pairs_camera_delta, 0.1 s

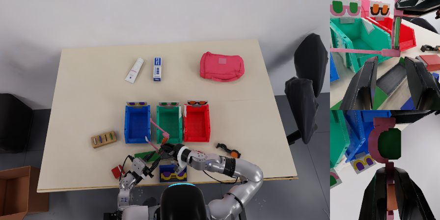R -5 147 890, -77 -22 60, -63 31 -71, 8. L -37 195 925, 67 -64 36, 73 52 -43, 30. Camera 1035, 0 -41 -91

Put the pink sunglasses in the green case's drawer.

R: grip=-8 | L: position x=-17 y=+5 z=+0 rotation rx=-5.3 ry=+0.9 rz=+7.5 grip=+1
